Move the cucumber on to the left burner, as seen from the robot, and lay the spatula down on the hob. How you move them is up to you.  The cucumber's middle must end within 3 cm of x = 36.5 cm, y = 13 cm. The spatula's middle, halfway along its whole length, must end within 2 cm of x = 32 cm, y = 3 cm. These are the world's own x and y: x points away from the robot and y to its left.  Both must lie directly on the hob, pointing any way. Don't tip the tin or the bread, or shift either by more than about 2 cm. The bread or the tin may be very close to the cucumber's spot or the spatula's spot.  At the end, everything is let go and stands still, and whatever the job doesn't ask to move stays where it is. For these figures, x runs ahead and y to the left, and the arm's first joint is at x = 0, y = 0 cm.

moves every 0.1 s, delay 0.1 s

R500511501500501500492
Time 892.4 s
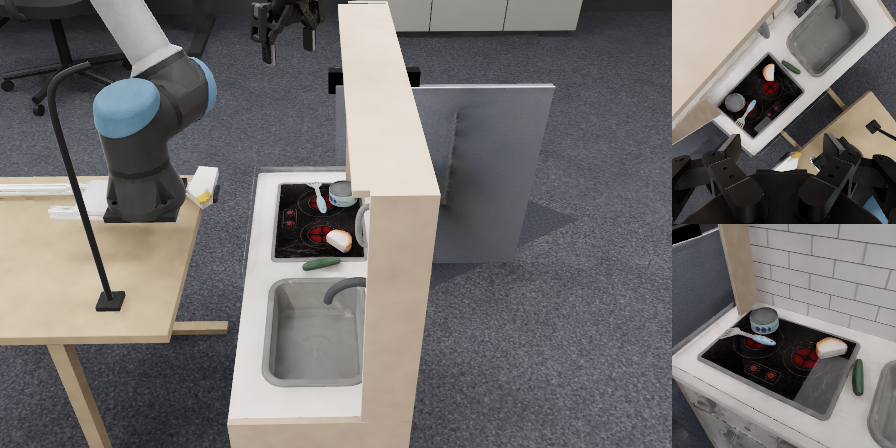C537 R477605501500600499433499426085

R500522502500503500492
R500541506500510499484
R499557510501517499484
R499568516501526499482
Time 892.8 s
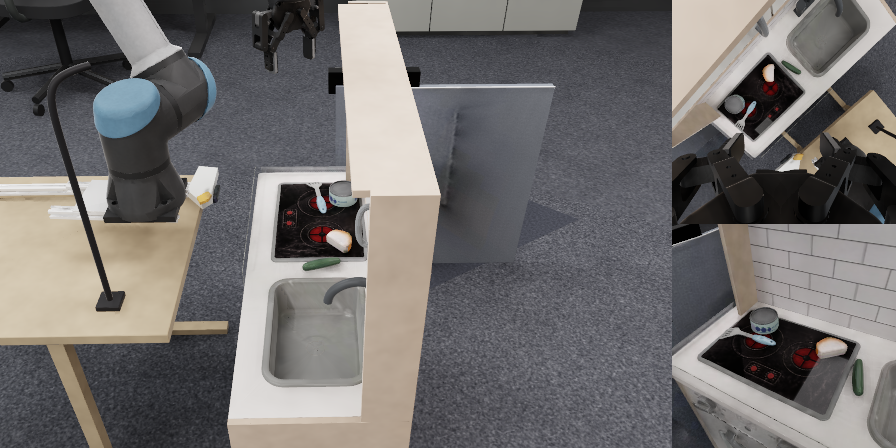C537 R477611502500600499429499429077

R498575522501533498484
R498578527502537498483
R498580531502540498484
R497583536503537497483
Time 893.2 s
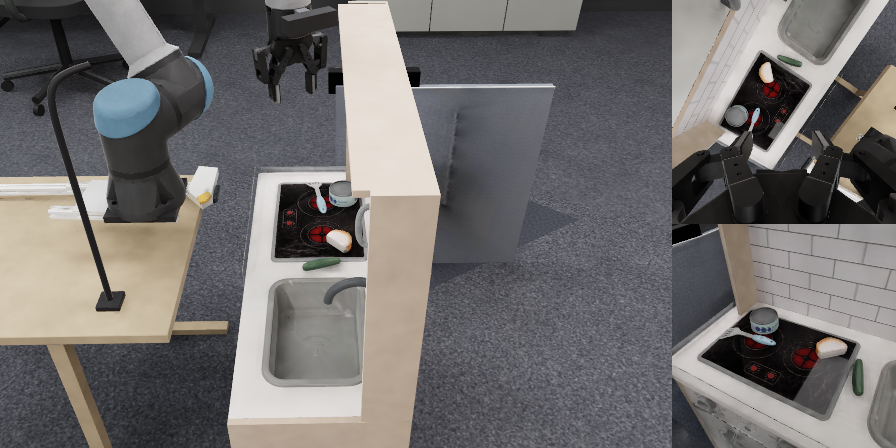C537 R478628507502600499413501451061

R497586539503534497484
R504591541503525497482
R511595542503516497484
R520595538502509498482
